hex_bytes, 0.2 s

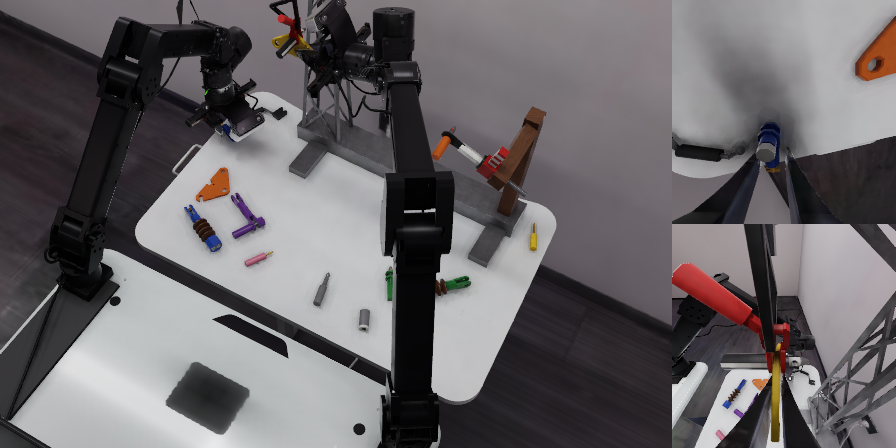R -50 879 959, -81 28 51, 53 0 85, 6. L -229 1220 1102, 0 100 0, -74 -1 -67, 27. Camera 1233, 0 82 57, 100 0 0

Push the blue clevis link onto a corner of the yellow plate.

800800800800800800FFF7F77F77EF8007FF7E6FFF
